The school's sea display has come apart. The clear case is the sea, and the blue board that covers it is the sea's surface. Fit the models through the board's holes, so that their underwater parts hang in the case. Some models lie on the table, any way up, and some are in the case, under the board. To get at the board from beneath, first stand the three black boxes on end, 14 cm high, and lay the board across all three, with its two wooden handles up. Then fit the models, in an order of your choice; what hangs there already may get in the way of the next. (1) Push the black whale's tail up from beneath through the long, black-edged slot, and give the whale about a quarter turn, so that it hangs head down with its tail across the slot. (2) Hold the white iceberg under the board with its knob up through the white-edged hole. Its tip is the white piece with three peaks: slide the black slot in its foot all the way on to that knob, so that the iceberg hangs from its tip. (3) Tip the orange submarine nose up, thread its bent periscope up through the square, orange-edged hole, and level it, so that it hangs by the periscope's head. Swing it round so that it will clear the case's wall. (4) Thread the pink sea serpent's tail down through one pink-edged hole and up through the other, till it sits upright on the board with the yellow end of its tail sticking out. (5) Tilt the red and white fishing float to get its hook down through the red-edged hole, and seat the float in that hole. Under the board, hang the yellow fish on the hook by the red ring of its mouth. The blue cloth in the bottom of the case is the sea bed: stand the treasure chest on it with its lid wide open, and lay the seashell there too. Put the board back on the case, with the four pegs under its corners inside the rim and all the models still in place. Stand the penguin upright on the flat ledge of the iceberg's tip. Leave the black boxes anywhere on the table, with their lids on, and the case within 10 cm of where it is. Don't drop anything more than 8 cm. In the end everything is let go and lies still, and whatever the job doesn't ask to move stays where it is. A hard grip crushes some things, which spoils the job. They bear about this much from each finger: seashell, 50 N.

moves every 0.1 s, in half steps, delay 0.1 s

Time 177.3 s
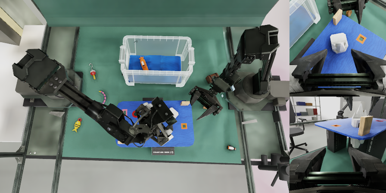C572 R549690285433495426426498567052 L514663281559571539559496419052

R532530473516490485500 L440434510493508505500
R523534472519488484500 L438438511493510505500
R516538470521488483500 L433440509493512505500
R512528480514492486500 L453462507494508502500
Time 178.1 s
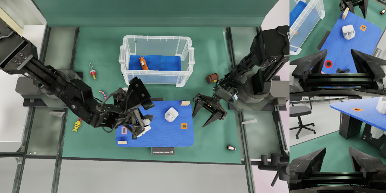C572 R555700277444522420418496557052 L496645285559576527549493413052

R498524490515498488500 L453482527498506507500
R496526491520500486500 L443486537500510511500
R498528488525498486500 L435480549498510511500
R497520493516498492500 L457490538499506509500
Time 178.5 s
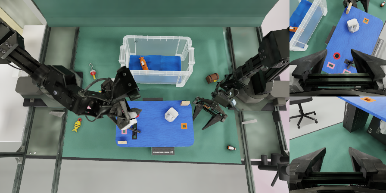C572 R555703275447535423417495555052 L487639290557579522543494410052

R493518498515502490500 L455496539499506509500
R493518498519504488500 L443502541501510513500
R492518497525504486500 L434496551501512513500
R493514498518502491500 L457502538500506511500
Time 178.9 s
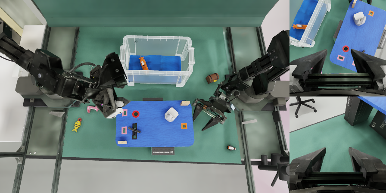C572 R555706275449546427417494555052 L479637296555581519537496407052

R490510502516506492500 L455510534500506511500
R489506504518510491500 L444514539501510515500
R489506504524512489500 L431510548501514515500
R491506504517508494500 L454512535500508511500
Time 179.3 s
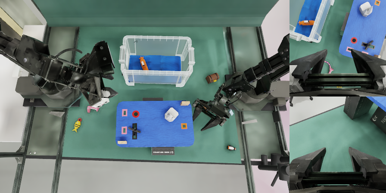C572 R555707276449558437419491557052 L468635303552584514530498405052

R490500508515510494500 L454518531500508511500
R489494511517514494500 L443524531501514515500
R489490511521516492500 L431524537501516515500
R490494506513512495500 L453522527501510513500
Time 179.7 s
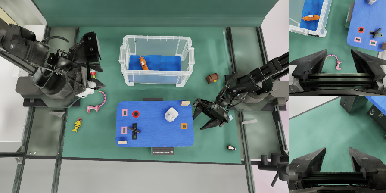C572 R555707278447565446422488561052 L459635308549586510522499402052

R491490510513514495500 L451526523500512511500
R491484514513520495500 L441532521501516513500
R491476516518522495500 L428532526499520513500
R493482509512516498500 L453530518500512511500
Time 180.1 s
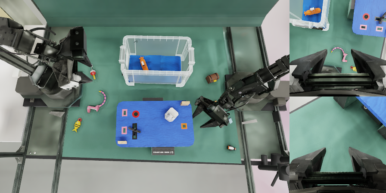C572 R555704281444571458428484567052 L448636312547588505510500401052

R498476516511522496500 L453532512498512511500
R501466525513530495500 L442538510498520511500
R498470518509524496500 L454534509500514511500
R505472524511526496500 L482526505499504509500
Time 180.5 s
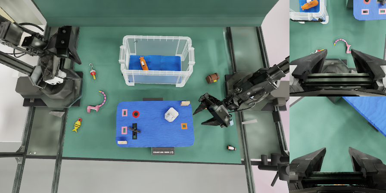C572 R556700285441575471437480575052 L439638315546589500501500400052

R510468532513534495500 L499524496499500509500
R518466542516538492500 L503524497499500509500
R521468548515538490500 L506522498501498508500
R523478553515540488500 L506522498501498508500
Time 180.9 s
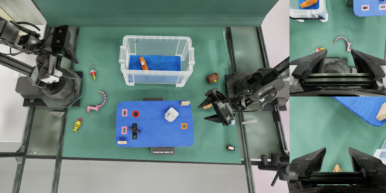C572 R560695292440579490453475585052 L438639315545589499500499400052

R525484555515542488500 L506518498500500506500
R527492554518540486500 L504510499
R529496553520538486500 L504506499
R527500554522536485500
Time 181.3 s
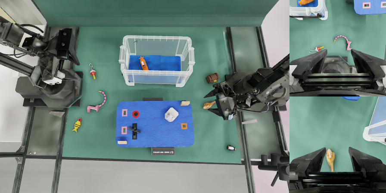C572 R566694303447584513473469591052 L438641315543590500500499400052

R525504555524534484500
R525510555525534482500
R525516553529532480500
R523516553529532480500
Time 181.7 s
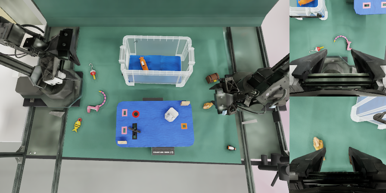C572 R572695313460585534487458590052 L438641314543590500500499400052

R523518553531530480500
R523514553530530478500
R525512553530530478500
R516506535520522486500
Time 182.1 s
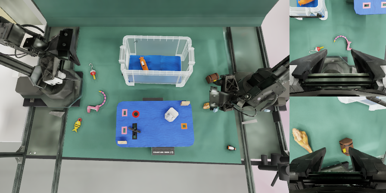C572 R577698322477582553495445583052 L438641314543590499500499400052

R513504529519518488500
R515504527519518488500
R515502528521518488500
R511500522516516492500
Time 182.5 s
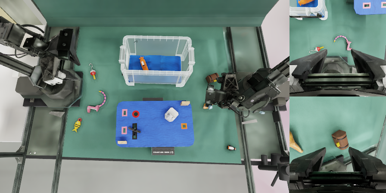C572 R581699327488577562498437578052 L439641315543590500500499400052

R508498516514512492500
R506498515514512492500
R508498516514512492500
R508498516512512493500
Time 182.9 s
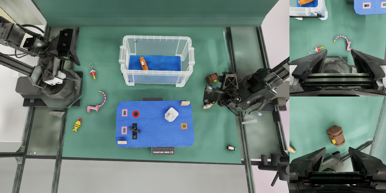C572 R583699330495573568499432573052 L439641314543590499500499400052

R506496515512510493500
R506498515512510493500
R504498509509508496500
R498498505506506498500
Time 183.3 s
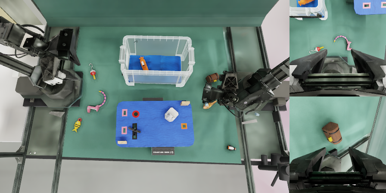C572 R585699332499571571500429571052 L439641314543590499500499400052

R497498503506504498500
R497496503506504498500
R496496501506504500500
R496496501506504500500
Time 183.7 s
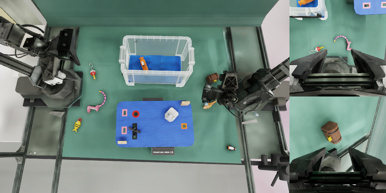C572 R585699332500570571500429570052 L439641314543590499500499400052

R496498501
hold
hold
hold
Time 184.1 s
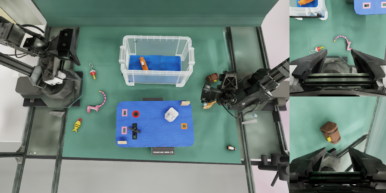C572 R585699332501569572501428569052 L439641314543590499500499400052

hold
hold
R499512513500498500515
R497524527500496500515
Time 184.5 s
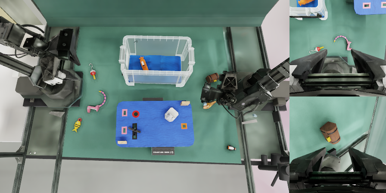C572 R584699332501569573501427569058 L439641314543590499500499400052

R502534538499496498508
R506538543501494497500
R505530541
R507520536501494497500
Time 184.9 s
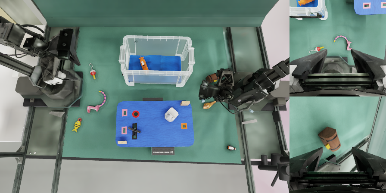C572 R583705339498569572500428569066 L439641314543590499500499400052

R508496525
R508478516
R504468516
R502468521
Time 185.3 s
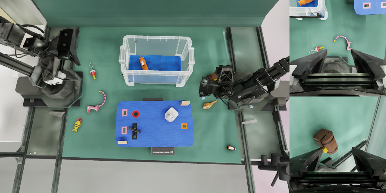C572 R583701342498569572497427569066 L439641314543590499500499400052

R495470526
R492472529
R489478528
R489484526
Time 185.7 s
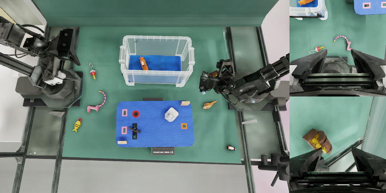C572 R582697347499569572498428569066 L439641314543590499500499400052

R489488521
R492492512
R493494509
R491496510
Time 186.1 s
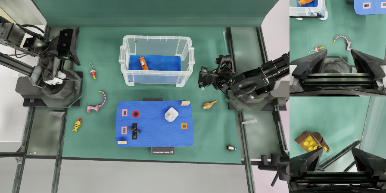C572 R581696349499569572498428569066 L439641314543590499500499400052

R491496514
R491496514
R491496514
R492496507
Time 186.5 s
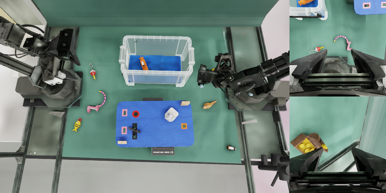C572 R580696352499569572498428569066 L439641314543590499500499400052

R494498502
R496498500
R495498498
R495498498
R497498499
hold
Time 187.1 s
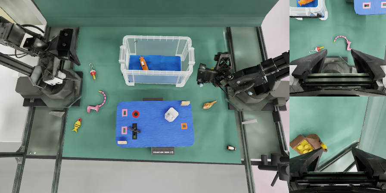C572 R580696353499569572498428569066 L439641314543590499500499400052

hold
hold
hold
R507492478
R514482458
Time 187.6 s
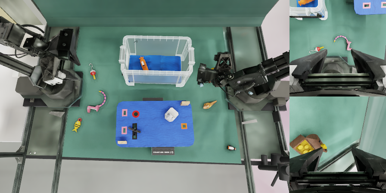C572 R580695352499569572498428569066 L439641314543590499500499400052

R514464458495502504500
R514450469490506506500
R510474475479512512500
R509502473470514516500
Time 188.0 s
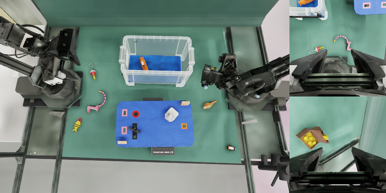C572 R582689346498573568502432573066 L439641314543590499500499400052

R504522471465518520500
R502528471465520520500
R501528474469524520500
R504526477471528520500
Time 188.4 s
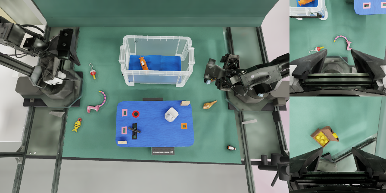C572 R582692341494585552519450584066 L439641314543590499500499400052

R506526483474532516500
R508524488476534516500
R507522491478536515500
R508520493479538512500
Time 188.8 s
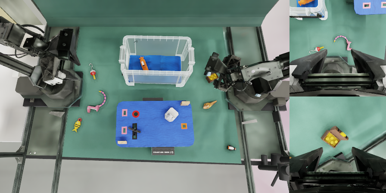C572 R582695338492591540542466584066 L439641314543590499500499400052

R509520495481540512500
R509518496481540512500
R507516497483540511500
R508516499484542508500
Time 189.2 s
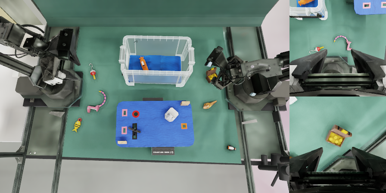C572 R582697337493594532564479574066 L439641314543590499500499400052

R506516500484540508500
R506516498484540508500
R504514499485542510500
R504514499485542510500
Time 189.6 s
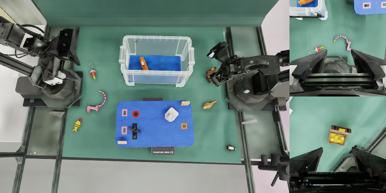C572 R582698338493596526582491557066 L439641315543590499500499400052

R504514500484540508500
R504514500486538508500
R504512500491524504500
R506510498496510500500
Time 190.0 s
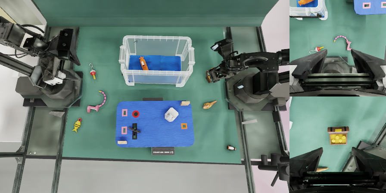C572 R582699338492598521592500538066 L439641315543590499500499400052

R505510496
R507510495
R505510496
R507510497
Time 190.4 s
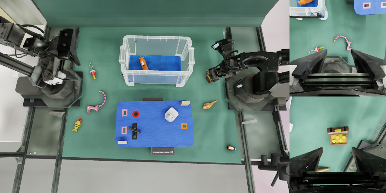C572 R582699338492598520593500537066 L439641315543590499500499400052

R506508498
R504504499
hold
hold
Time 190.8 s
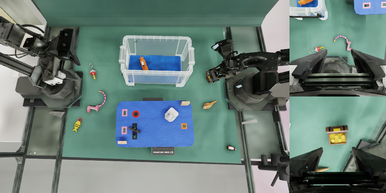C572 R583700338493598520593499537066 L439641315543590499500499400052

hold
R498522505500492500500
R498540511500488500500
R497534510500490500500
R497530510500494500500
R497532508500494500500
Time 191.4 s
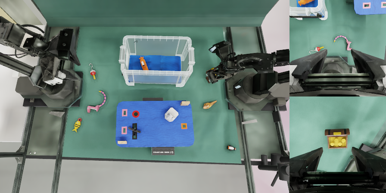C572 R582706339492598519591499542066 L439641315543590499500499400052

R497532510
R498522507
R498518507
R500516506
